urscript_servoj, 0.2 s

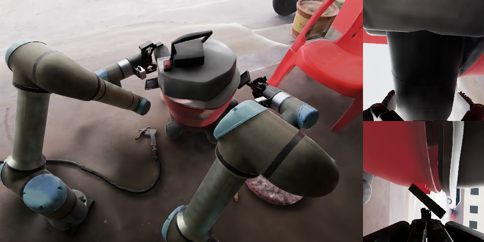R joints 65 -64 110 -180 -26 46, 711 -224 254, 65 69 -31, 22 23 95, 0. L joints 79 -53 109 -237 -112 -92, 715 193 297, 84 -55 0, -2 -4 -100, 87. Camera -73 -208 975, 55 21 -81, 36 -93 0
servoj([1.1291, -1.1085, 1.9224, -3.1337, -0.4519, 0.8074]) # right
rq_move(255) # right
servoj([1.3772, -0.9217, 1.8944, -4.1289, -1.9570, -1.6072]) # left
rq_move(1) # left

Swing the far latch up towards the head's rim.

servoj([1.4028, -0.9303, 1.9055, -4.1361, -1.9830, -1.6077]) # left
rq_move(0) # left
